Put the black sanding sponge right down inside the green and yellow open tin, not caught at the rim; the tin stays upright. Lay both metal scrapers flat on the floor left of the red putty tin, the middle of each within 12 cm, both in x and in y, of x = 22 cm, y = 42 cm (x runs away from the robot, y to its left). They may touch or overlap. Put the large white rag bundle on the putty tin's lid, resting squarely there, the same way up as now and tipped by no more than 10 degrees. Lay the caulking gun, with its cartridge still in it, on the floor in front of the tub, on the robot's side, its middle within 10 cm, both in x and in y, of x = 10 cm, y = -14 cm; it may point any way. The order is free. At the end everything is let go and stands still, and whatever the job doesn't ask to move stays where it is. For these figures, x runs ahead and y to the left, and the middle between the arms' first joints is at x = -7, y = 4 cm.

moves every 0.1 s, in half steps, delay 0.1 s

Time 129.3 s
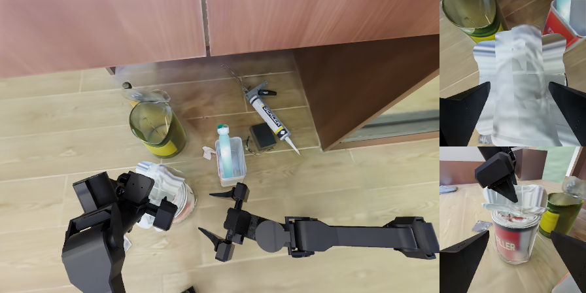C570 R491643258408527529530500595086 L454642270506588547593512466085

hold
hold
hold
L502504501
L502508501498500496500
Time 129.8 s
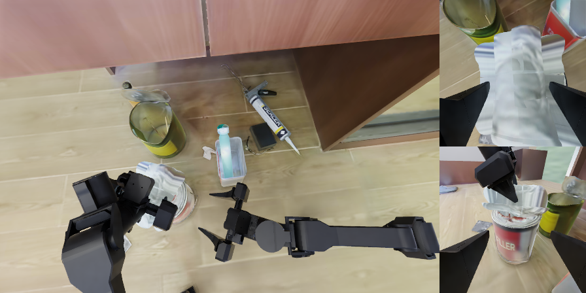C570 R491643258408527529530500595086 L454642270506588547593512465085

L501508503
L502508504499500495500
L503508502
L501508503498500496500
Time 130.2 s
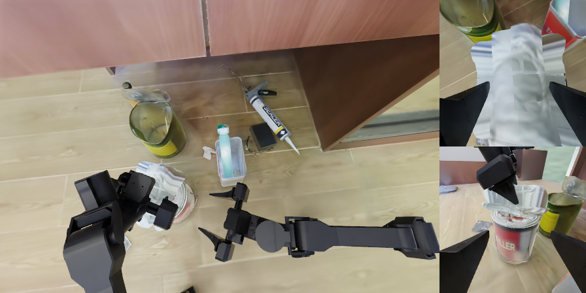C570 R491643258408527529530500595086 L455643270509588546593509465085

L502508504499500497500
L501510505500500496500
L502510504499500495500
L501508503
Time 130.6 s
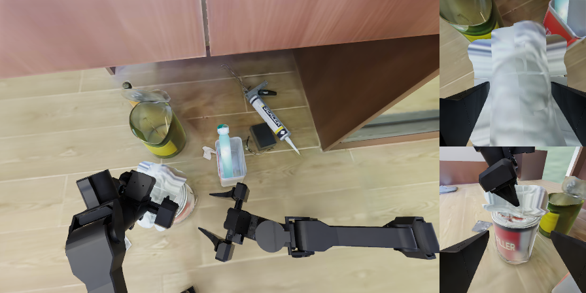C570 R491643258408527529530500595086 L455645271511588546593507465085

L502504501
hold
hold
hold
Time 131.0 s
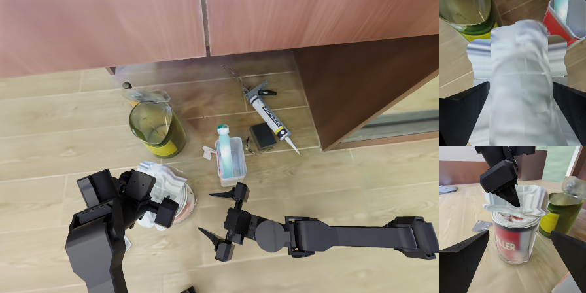C570 R491643258408527529530500595086 L455645271512588545594505465085

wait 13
L500480500
L499458497501500498500
L499432497504500493500
L497414498508500491500
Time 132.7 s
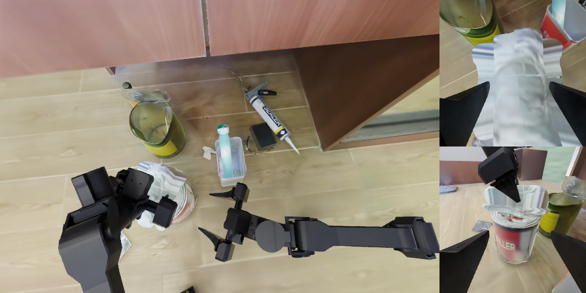C570 R491643258408527529530500595086 L455638271513588546594504466085

L497422498510500490500
L497438498513502489500
L498468499508502493500
L500490500
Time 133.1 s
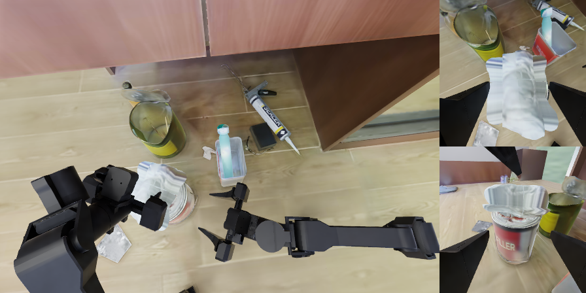C570 R491643258408527529530500595086 L454626271519583552594500465085

hold
hold
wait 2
R498498503499502497500
R493496519497506494500
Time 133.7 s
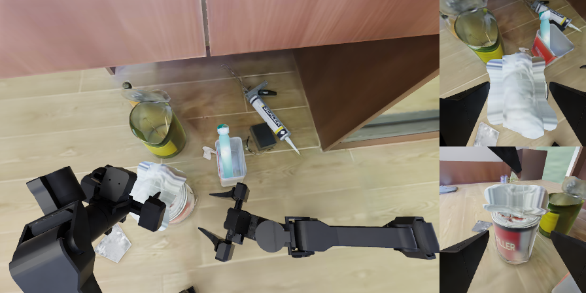C570 R491643258408528529530500595086 L455626271519584551594500465085

R488490541494510490500
R484486567490516485500
R485486586485520482500
R490486602481524480500
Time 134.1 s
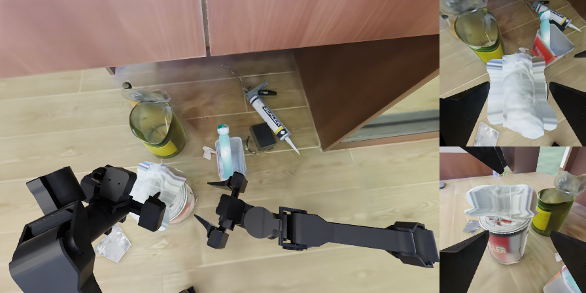C570 R489641268414536536539501592086 L455626271519584551594500465085

R498488616477528480500
R508488627474530481500
R523492633471532483500
R535496631467532486500
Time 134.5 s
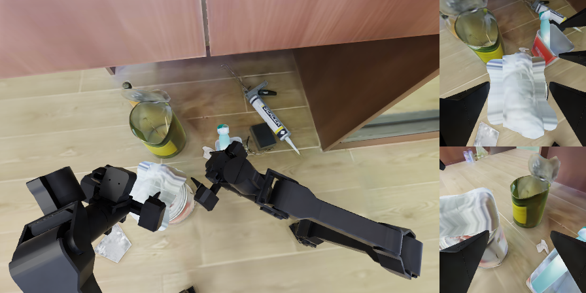C570 R489639291428554544557509582086 L455626271519584551594500465085

R546500625466532487500
R551500615468532491500
R554504598471528495500
R553504581476524498500
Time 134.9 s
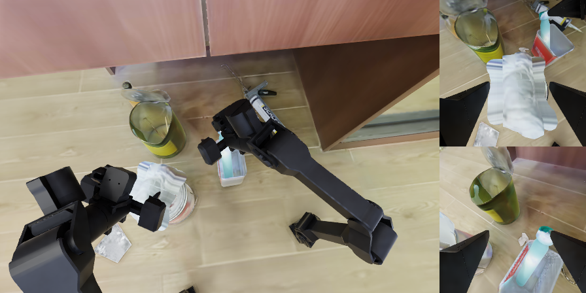C570 R499639318445571544576522561086 L455626271519584551594500465085

R542502559481518501500
R525500533488510500500
R509500512496504500500
hold
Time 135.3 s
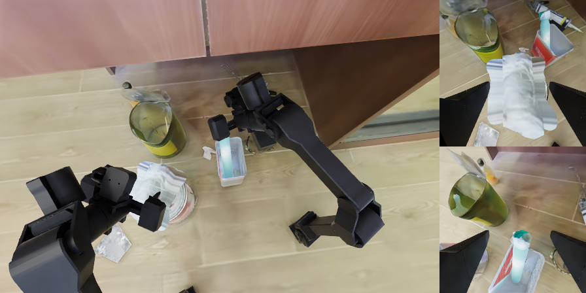C570 R505639326449575542581527552086 L455626271519584551594500465085

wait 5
L503500499
L512504503501500503500
L526504503504500505500
L540508507505500507500
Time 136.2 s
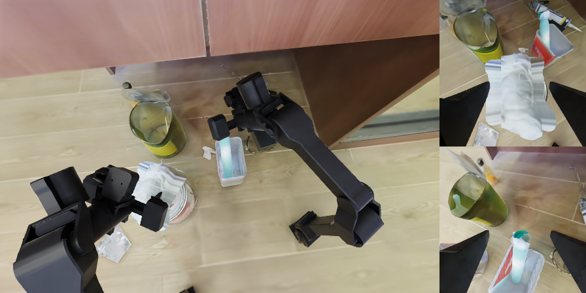C570 R505639326449575542581527552086 L456627271519583552594501465085

L550510506508500509500
L561512503512500511500
L569514500516498509500
L575514497518498508500
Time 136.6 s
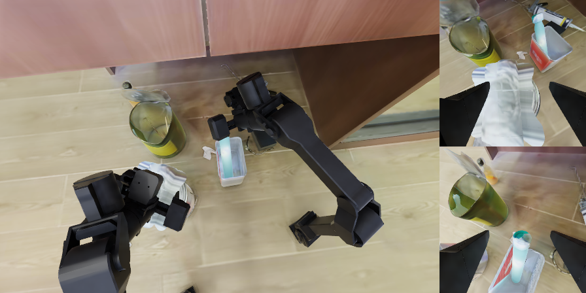C570 R505639326449575542581527552086 L467629272513581557593510465085

L577516494523498504500
L579516488526496499500
L577518482528496495500
L577518475528498491500
